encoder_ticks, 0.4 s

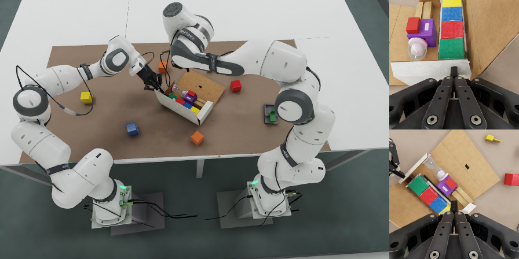R joints -12 20 64 -88 -28 94 44, 480 -15 272, 13 -12 -99, 20 -97 14, 0. L joints 47 65 -81 -109 20 113 92, 494 129 79, -42 -57 -70, -79 61 -3, 1. Camera -234 -6 1111, 43 -3 -90, -5 -100 1
1911,2279,2779,1051,1727,3114,2547,0,2584,2783,1126,804,2279,3335,3094,1

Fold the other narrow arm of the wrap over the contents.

1955,2443,2676,1280,1831,2931,2731,0,2585,2772,1122,768,2274,3361,3063,0
